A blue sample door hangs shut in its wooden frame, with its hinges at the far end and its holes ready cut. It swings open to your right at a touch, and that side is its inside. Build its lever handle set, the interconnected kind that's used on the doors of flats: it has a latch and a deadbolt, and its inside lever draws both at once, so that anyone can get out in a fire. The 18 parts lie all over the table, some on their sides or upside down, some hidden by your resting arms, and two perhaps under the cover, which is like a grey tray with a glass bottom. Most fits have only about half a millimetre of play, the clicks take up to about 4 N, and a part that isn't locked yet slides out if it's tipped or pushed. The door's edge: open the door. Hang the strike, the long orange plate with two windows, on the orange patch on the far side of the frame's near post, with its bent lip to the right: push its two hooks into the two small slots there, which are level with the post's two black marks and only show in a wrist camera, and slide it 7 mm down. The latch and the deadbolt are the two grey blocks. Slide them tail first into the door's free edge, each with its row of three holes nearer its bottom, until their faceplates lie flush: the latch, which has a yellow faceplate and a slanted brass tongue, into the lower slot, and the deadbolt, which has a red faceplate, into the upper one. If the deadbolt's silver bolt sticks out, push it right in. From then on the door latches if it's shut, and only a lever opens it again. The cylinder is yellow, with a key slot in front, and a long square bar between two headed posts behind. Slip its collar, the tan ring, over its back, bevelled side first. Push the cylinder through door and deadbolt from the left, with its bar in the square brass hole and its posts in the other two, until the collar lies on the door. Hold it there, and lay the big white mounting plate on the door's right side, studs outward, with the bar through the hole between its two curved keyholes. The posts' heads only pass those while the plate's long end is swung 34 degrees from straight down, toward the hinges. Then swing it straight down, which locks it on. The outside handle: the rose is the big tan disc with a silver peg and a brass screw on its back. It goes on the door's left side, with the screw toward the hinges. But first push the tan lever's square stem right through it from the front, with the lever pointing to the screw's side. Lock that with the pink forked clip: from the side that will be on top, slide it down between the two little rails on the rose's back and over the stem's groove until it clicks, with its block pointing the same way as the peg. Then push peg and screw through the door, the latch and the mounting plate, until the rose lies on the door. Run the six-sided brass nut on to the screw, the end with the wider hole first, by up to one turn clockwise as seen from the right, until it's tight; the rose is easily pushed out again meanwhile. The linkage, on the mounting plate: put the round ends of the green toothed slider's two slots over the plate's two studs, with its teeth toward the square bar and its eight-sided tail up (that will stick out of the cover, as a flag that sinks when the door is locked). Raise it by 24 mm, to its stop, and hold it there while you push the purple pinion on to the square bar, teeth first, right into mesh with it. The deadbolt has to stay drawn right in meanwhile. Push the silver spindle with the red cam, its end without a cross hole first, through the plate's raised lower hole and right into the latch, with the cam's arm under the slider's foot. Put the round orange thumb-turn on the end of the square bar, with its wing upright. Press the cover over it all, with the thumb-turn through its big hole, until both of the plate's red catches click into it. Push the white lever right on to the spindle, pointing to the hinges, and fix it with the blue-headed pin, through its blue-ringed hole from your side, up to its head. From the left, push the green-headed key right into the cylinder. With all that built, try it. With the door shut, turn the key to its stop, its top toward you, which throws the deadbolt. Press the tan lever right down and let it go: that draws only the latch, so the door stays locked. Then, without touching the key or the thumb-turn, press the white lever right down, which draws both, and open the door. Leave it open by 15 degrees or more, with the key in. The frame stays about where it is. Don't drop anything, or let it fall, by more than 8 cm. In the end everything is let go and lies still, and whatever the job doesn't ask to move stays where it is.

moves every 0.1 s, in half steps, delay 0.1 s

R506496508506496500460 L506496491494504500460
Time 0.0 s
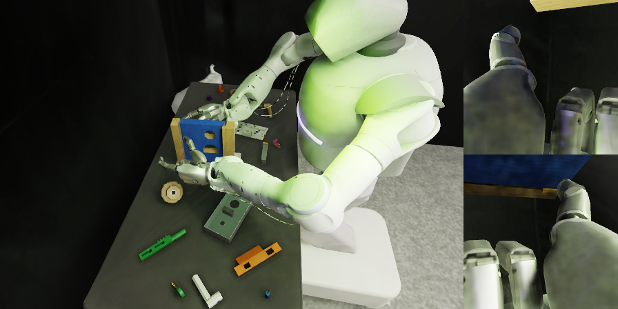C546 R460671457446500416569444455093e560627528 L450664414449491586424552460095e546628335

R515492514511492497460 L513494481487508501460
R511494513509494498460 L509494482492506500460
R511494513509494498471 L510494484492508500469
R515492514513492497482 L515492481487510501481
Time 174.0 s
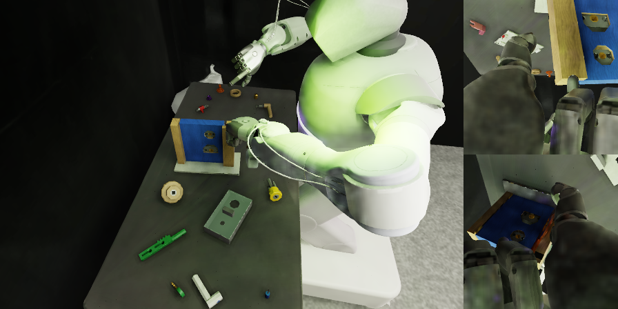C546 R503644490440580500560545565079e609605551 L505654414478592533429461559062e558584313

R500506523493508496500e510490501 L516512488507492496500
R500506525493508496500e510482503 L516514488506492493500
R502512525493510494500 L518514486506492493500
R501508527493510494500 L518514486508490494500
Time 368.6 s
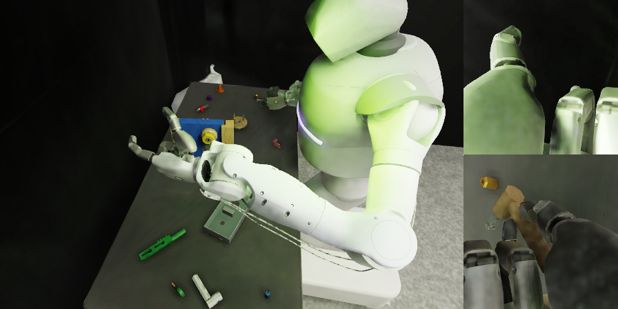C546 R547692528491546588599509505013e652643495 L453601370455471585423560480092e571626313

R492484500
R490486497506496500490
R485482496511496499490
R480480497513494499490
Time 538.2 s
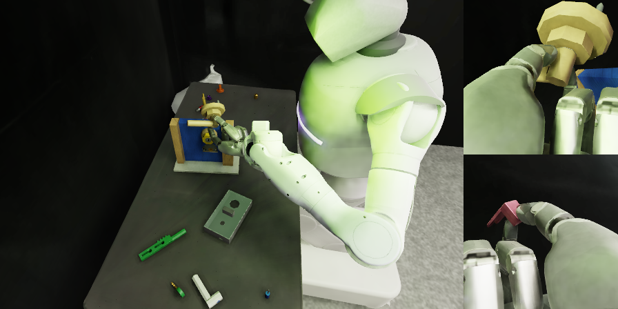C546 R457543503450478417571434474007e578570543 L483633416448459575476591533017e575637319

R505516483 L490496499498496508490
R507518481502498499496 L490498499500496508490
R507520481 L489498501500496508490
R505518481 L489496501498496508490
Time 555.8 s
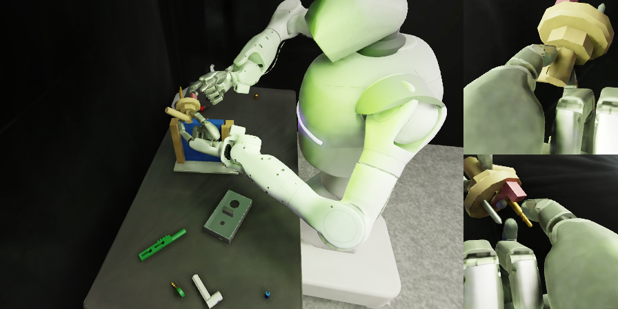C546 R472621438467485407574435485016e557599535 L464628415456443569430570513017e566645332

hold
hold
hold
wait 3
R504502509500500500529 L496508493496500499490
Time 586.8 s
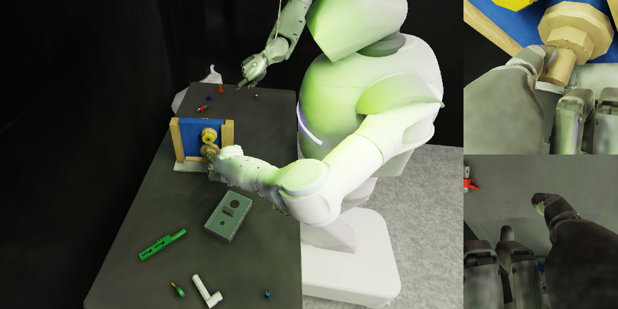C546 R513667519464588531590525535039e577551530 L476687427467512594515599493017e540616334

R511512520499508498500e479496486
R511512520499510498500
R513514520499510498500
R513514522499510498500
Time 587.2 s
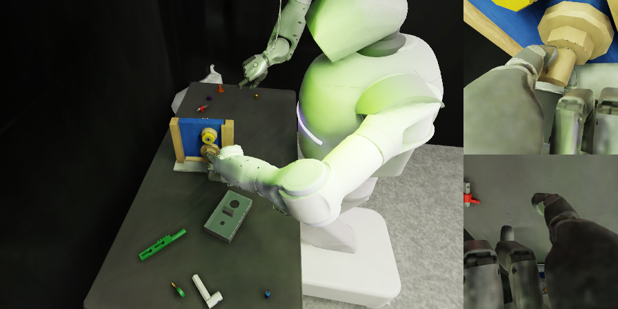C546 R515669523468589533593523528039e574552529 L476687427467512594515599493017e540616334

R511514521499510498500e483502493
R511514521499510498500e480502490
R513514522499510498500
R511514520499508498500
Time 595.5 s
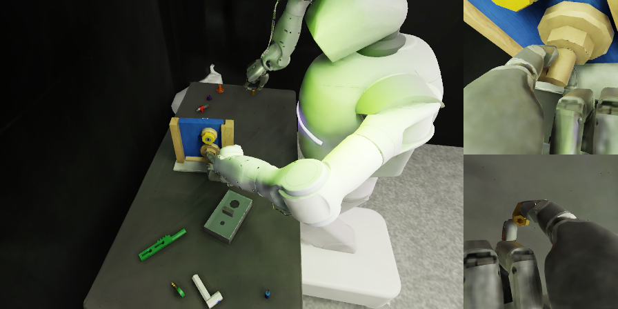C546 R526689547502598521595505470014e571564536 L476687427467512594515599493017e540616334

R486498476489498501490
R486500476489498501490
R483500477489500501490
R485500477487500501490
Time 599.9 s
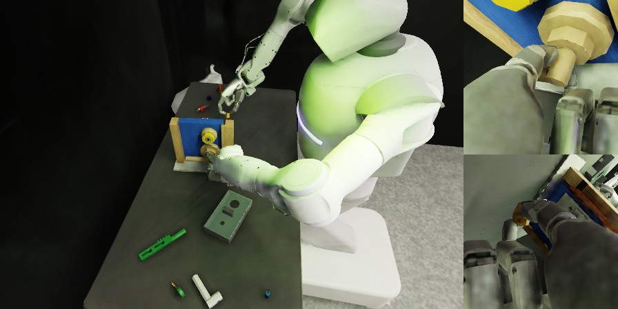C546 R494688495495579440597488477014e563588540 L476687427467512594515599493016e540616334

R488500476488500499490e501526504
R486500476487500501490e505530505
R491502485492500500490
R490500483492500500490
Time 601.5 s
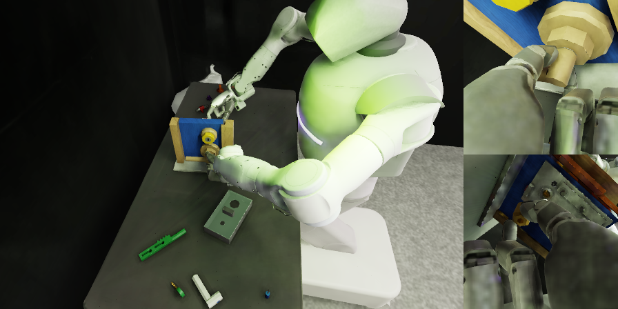C546 R483687477494557418597484482014e559606536 L476687427467512594515599493016e540616334

R489500480492498500490
R491502481491500502490e505530495
R487500478489500501490e507538496
R489504479488500499490
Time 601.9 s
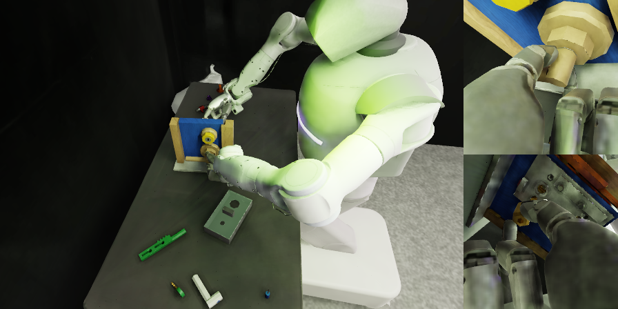C546 R480687472494551414597484484014e558611534 L476687427467512594515599493016e540616334

R487500478489500501490
R489500479490500499490
R489500480492500500490
R492500483494498500490e508530494
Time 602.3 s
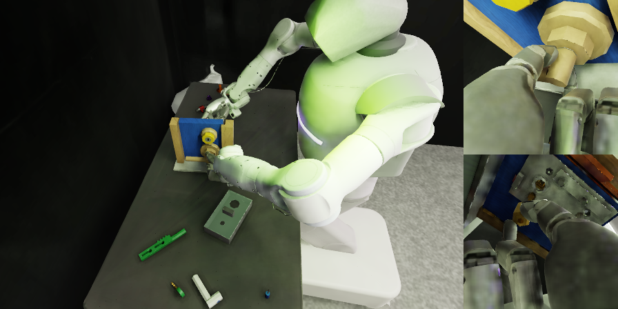C546 R477687468494544410597482485014e557616531 L476687427467512594515599493016e540616334

R493500486494498500490e512532495
R494504490494500500490
R493502486494500500490
R493500486
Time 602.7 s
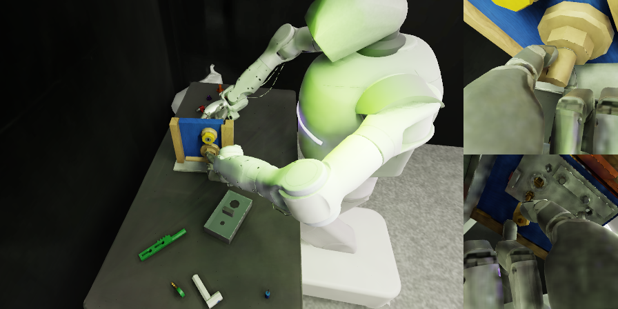C546 R475687465494540408597482486014e557621529 L476687427467512594515599493016e540616334

R495500488496500501490
R494500490e512526495
R496500491496500499490e513528497
R497504495
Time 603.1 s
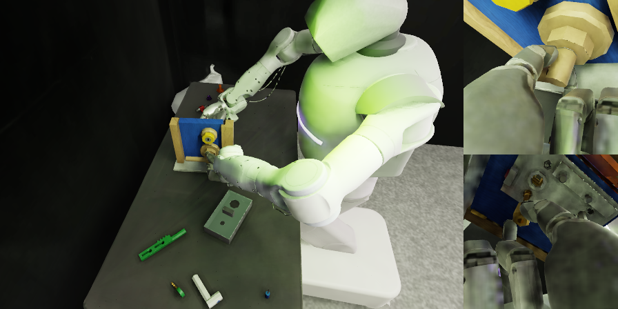C546 R474687462494537407598482487014e558624528 L476687427467512594515599493016e540616334

R498502493498500499490
R499500496
R499500496
R500500494e511518497
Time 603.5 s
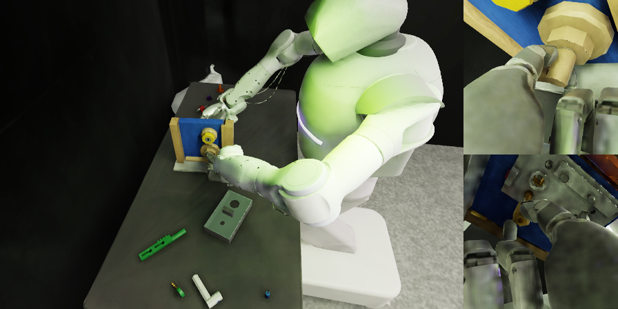C546 R474687461494536407597482487014e558626527 L476687427467512594515599493016e540616334

R498500493e513522497
R502504494
R500500492
R500500492498500499490
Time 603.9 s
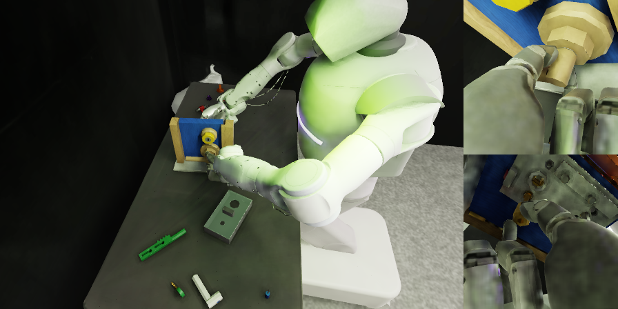C546 R473687460494535407597482487014e560628527 L476687427467512594515599493016e540616334

R500500494
R500502494
R500500494e509516496
R499500496e509514498
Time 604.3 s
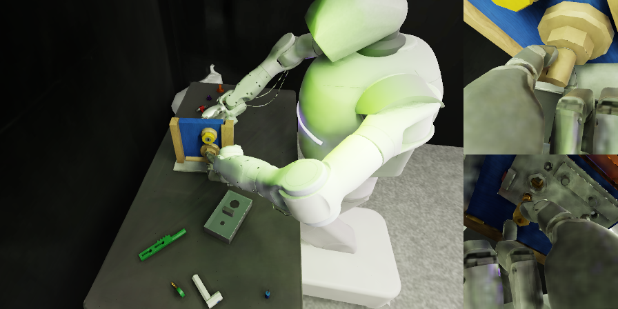C546 R473687458494535406597481487014e559628526 L476687427467512594515599493016e540616334

hold
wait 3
R499500498
R500502494501498496490
R499502496
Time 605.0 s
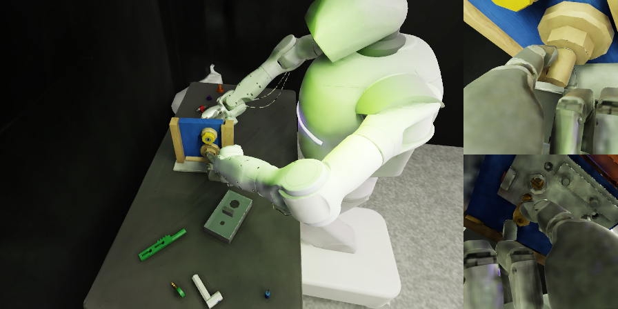C546 R473687458494535406597481487014e561630526 L476687427467512594515599493016e540616334

R499500496
R500500494
R500500494e509512498
R500500494e511514499
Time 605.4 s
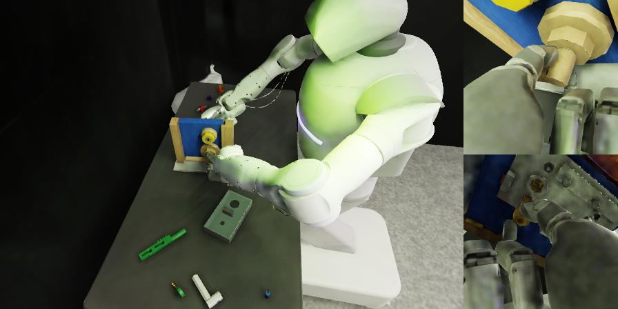C546 R473687456495535406597480488014e560630525 L476687427467512594515599493016e540616334

R502504492
R502502492
R502502494
R500500494
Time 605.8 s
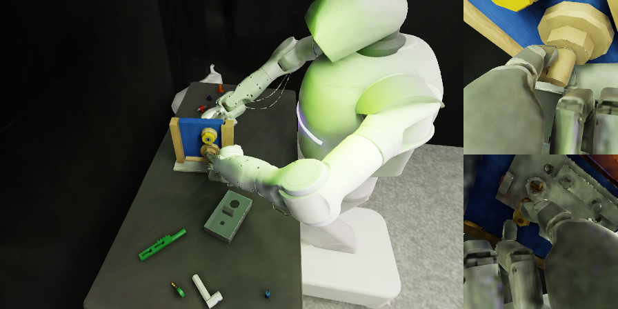C546 R473687455495535406597480488014e561632525 L476687427467512594515599493016e540616334

R500500494
R500500494
R499502496e509512498
R501500498e509512498
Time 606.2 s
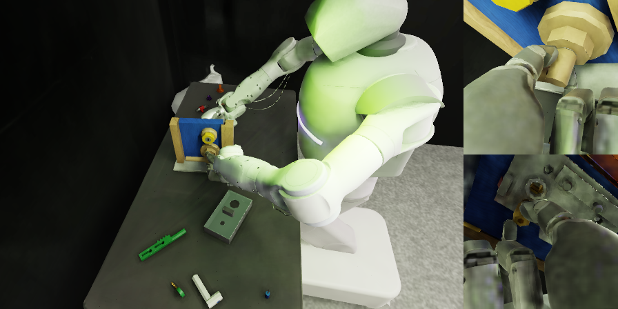C546 R473687454496535406597480488014e561632525 L476687427467512594515599493016e540616334

hold
hold
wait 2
R501502496501500498490
R500502494
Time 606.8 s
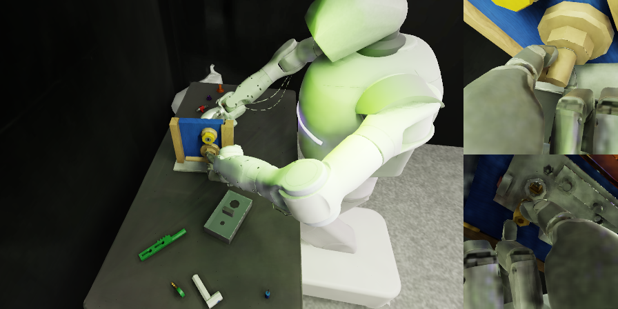C546 R473687454495535407597479488014e562634524 L475687427467512594515599493016e540616334

R500500494
R500500492
R501500490501500498490
R502500492
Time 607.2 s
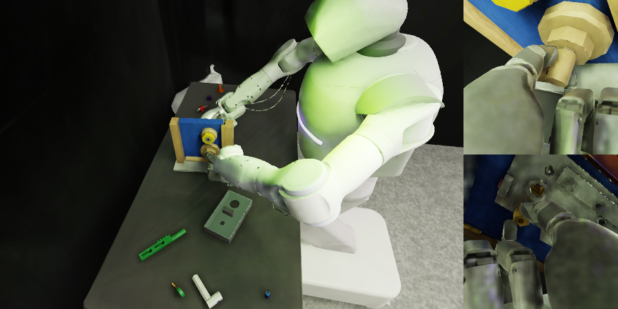C546 R473688453495536407597479487014e562634524 L475687427467512594515599493016e540616334

R502498494
R501498496e505508497
R503500497e505508497
R503500495
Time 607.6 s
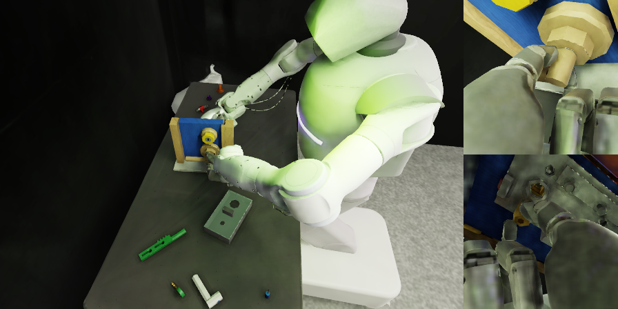C546 R473688453495536407597478487014e562634524 L475687427467512594515599493016e540616334

R501498496
R503500497
R503500497
R501498496
R503498497
R503500497
R501500496
R501500496
R503498497
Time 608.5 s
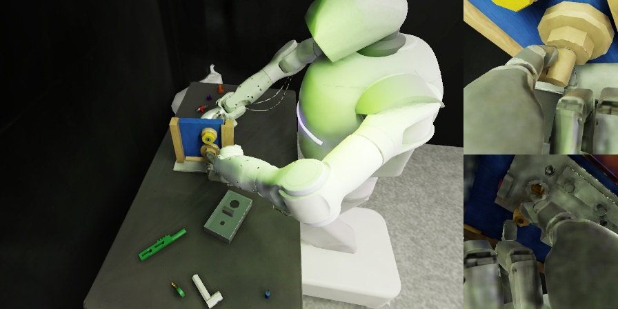C546 R473688453495536407597478487014e562635524 L475687427467512594515599493016e540616334

R503498497
R501498496498498493490
R502498494497498487490
R502498494496500482490
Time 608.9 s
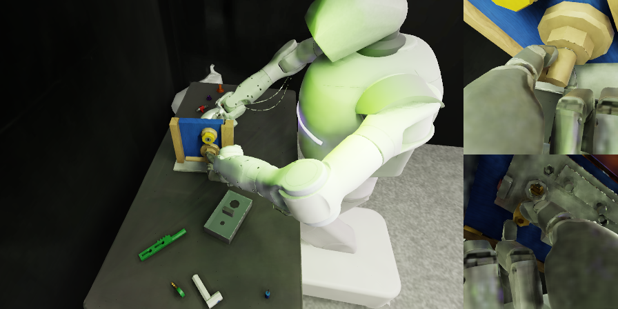C546 R473688453497536407596475487014e562634524 L475687427467512594515599493016e540616334

R501498496495500478490
R501498496498498477490
R501498496497498479490
R501498496497500479490
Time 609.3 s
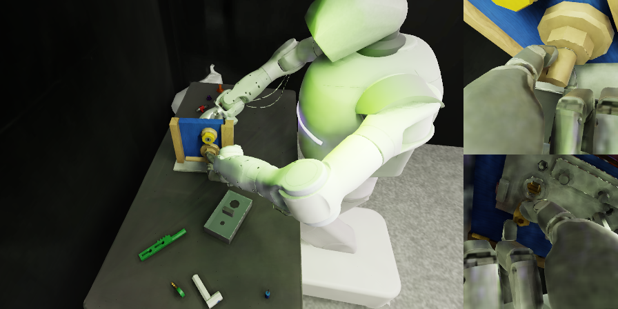C546 R473688452502534406591460488014e561633524 L475687427467512594515599493016e540616334

R501498496498500477490
R501498496498500477490
R501498496497500479490
R501498496498498477490
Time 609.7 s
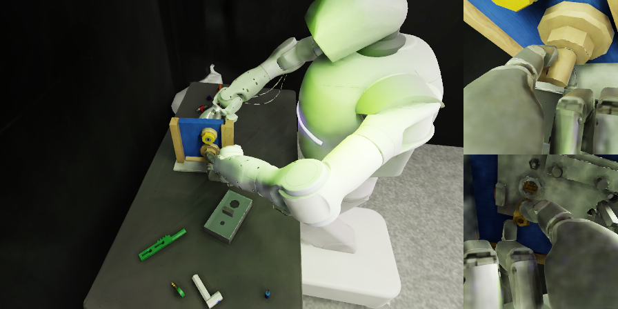C546 R473688452507532406583446488014e560632524 L475687427467512594515599493016e540616334

R501498496498498477490
R501498496497500479490
R501498496498500477490
R501498496498500477490
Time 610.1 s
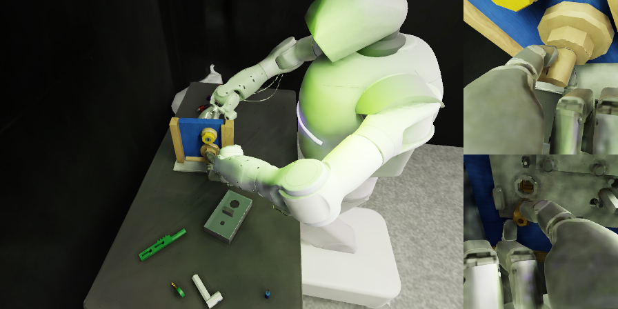C546 R473688452513529405572431489014e558631523 L475687427467512594515599493016e540616334

R501498496499500479490
R501500496500498477490
R501500496498498477490
R501498496498500477490
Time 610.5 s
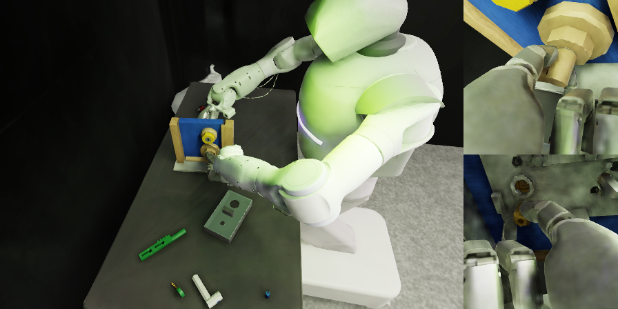C546 R473688452518526405559420489014e556630522 L475687427467512594515599493016e540616334

R501498496498500477490
R501500496497500479490
R501500496497500479490
R501500496500500477490
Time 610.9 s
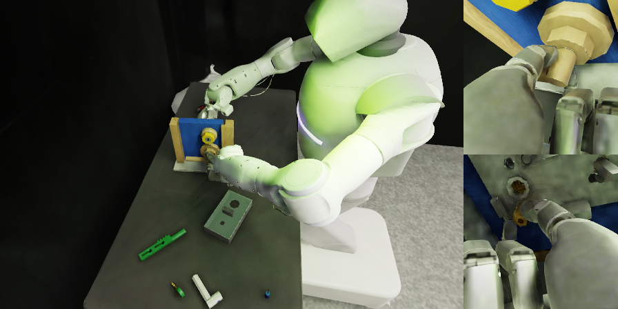C546 R473688452521521404544411491014e554630519 L475687427467512594515599493016e540616334

R501500496500498477490
R501500496499498481490
R501500496498500483490
R501500496498500491490e487486494
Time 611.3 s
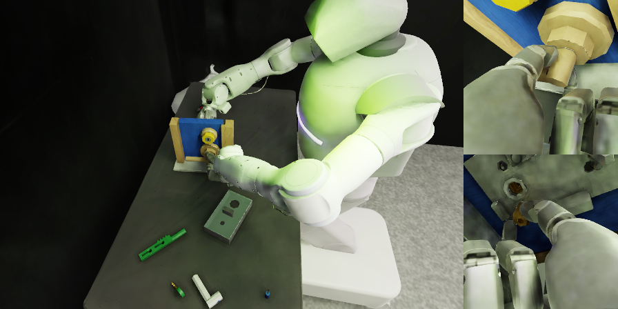C546 R473687452524517404530405491014e551629516 L475687427467512594515599493016e540616334

R501500496e490486499
hold
R501500496
R501500496
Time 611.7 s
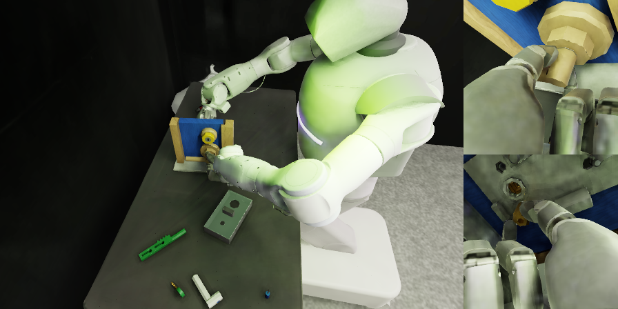C546 R473687452525516404528404492014e550628515 L475687427467512594515599493016e540616334

R501500496
R501500496
R501500496
R501500496
R501500496
R501500496
R501500496
R501500496
R501500496500500500525
R501500496500500500525
R501500496500500500519
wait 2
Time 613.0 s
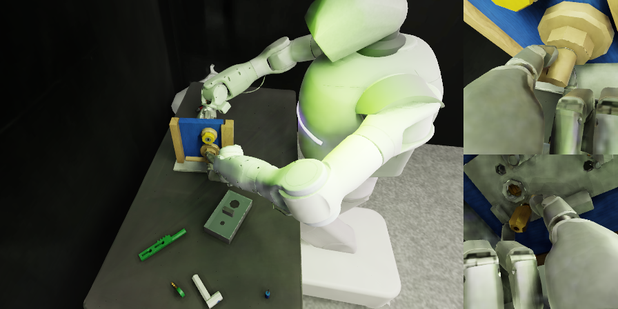C546 R473687451525516404528404492034e550628515 L475687427467512594515599493016e540616334

hold
hold
R500500500501500504500
R499500502501500511500
R499500504501500519500
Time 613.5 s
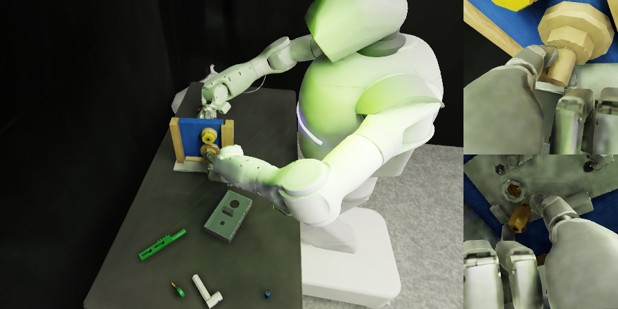C546 R473687451525517404531405491034e550627516 L475687427467512594515599493016e540616334

R499498504502498523500
R498498506502498525500e508488519
R498498506501500527500e508490519
R498498506502500530500
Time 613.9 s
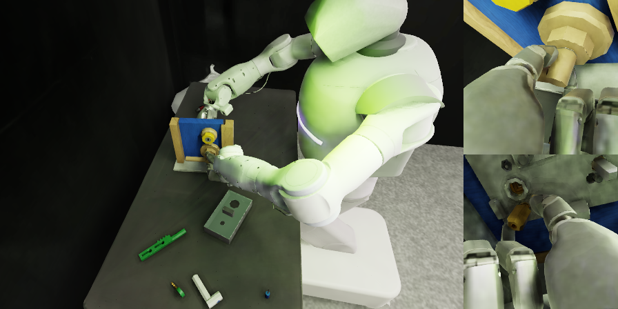C546 R473687452522521405547412491034e552627520 L475687427467512594515599493016e540616334

R499500502501500529500
R499500502501500527500
R501500502503500528500
R501500502503500528500
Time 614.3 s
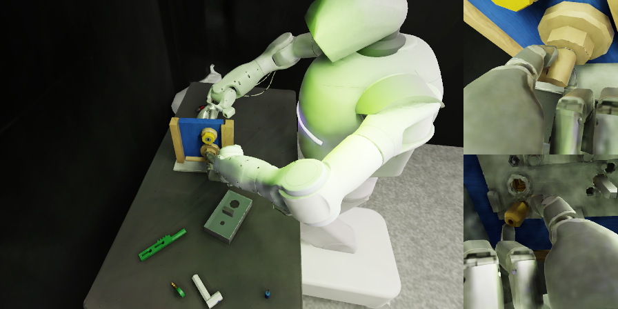C546 R473687453517527405565425490034e555627523 L475687427467512594515599493016e540616334

R499502502501500527500
R500502500501500529500
R500502500501500529500
R500500500501500527500
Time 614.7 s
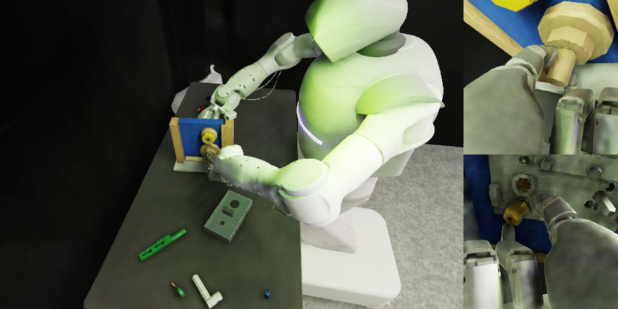C546 R472687453510531405580440489034e557628525 L475687427467512594515599493016e540616334

R500500500503500528500
R502500501502498530500
R502500501501498529500
R500502500502500525500
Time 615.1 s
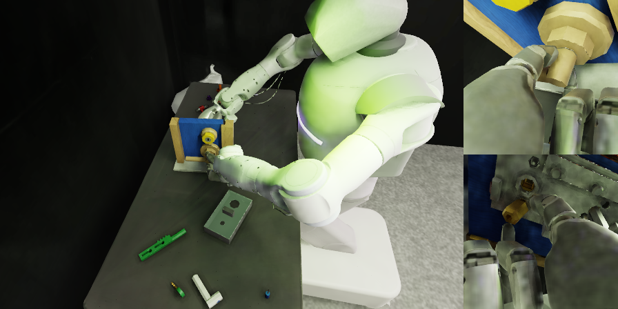C546 R473686453504533406591459489034e559629525 L475687427467512594515599493016e540616334

R501502498502500525500
R501500498501500519500
R501502498500500515500
R500500500500500508500e507512496
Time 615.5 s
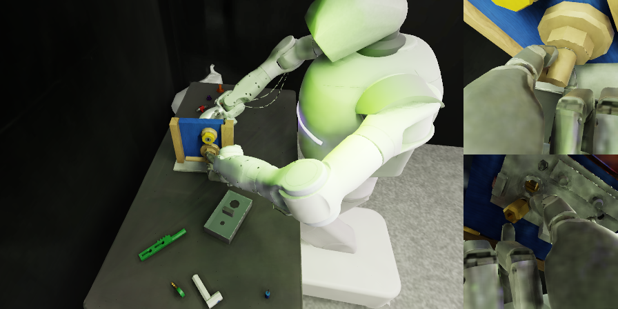C546 R473687453498534406596474489034e560631525 L475687427467512594515599493016e540616334

Re507510498
hold
hold
hold
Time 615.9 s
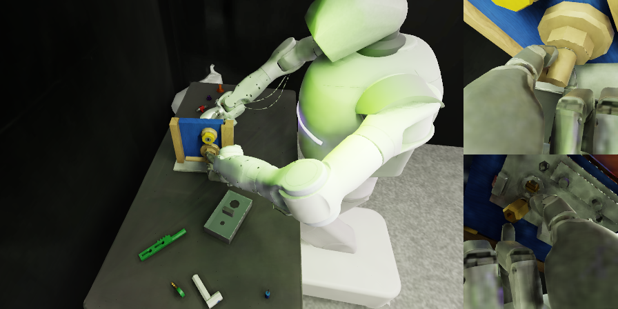C546 R473686453497534406597477489034e560632524 L475687427467512594515599493016e540616334

R501502498501500502500
R501504498502500507500
R500504500502498509500
R500504500502498509500
R501502498504498509500
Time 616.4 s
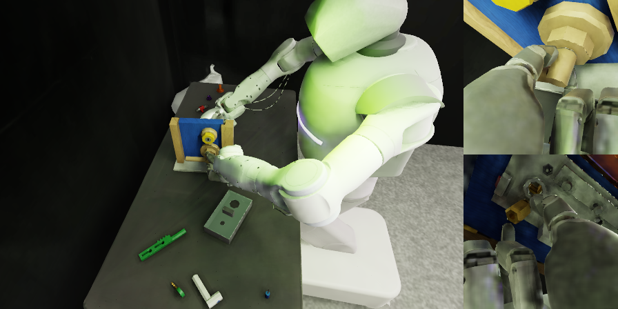C546 R473687453496535406598481489034e560633524 L475687427467512594515599493016e540616334

R501502498504498509500
R499502498502500509500e508516494
R501504498502500509500e510518492
R502506499502500509500
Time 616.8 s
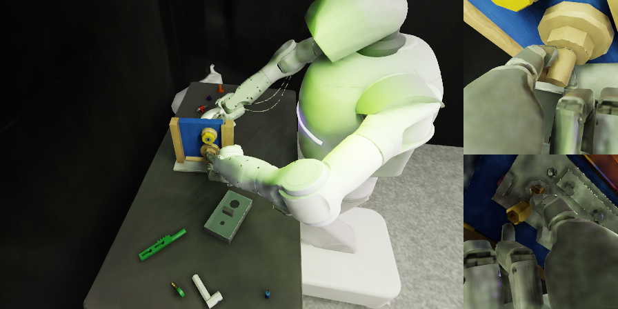C546 R473688452495537407599488490034e561634523 L475687427467512594515599493016e540616334

R498502499502498509500
R499502498502498509500
R501502498502500509500
R501504498502500509500
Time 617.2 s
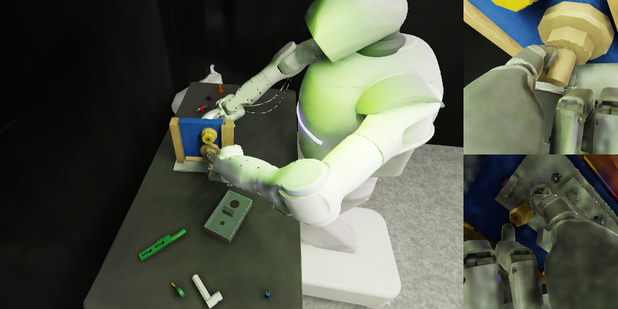C546 R473688452493538408599495490034e561636522 L475687427467512594515599493016e540616334

R501504498502498509500
Re508512494
Re509510498
hold
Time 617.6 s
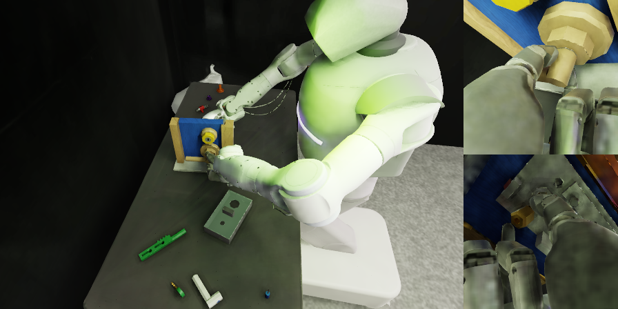C546 R473689452492538408600500491034e562637521 L475687427467512594515599493016e540616334

hold
hold
R498500499500500500491
R498498499500500500491
R500498500500500500491
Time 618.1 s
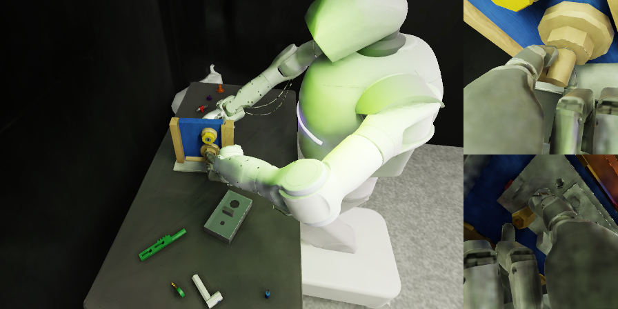C546 R473689452492539408600500491032e562638521 L475687427467512594515599493016e540616334

hold
hold
hold
hold
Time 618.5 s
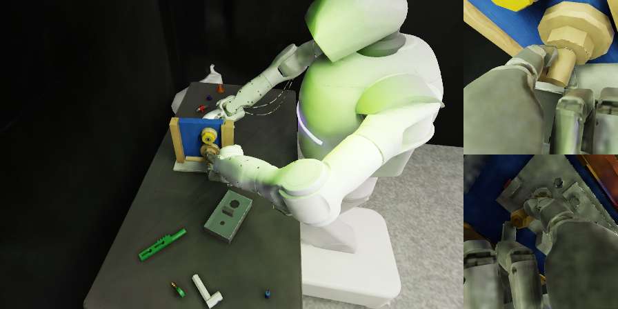C546 R473689452492539408600500491023e562638521 L475687427467512594515599493016e540616334

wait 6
R500500500500500500478
R500500500500500500478
R500500500500500500487
R500500500500500500487
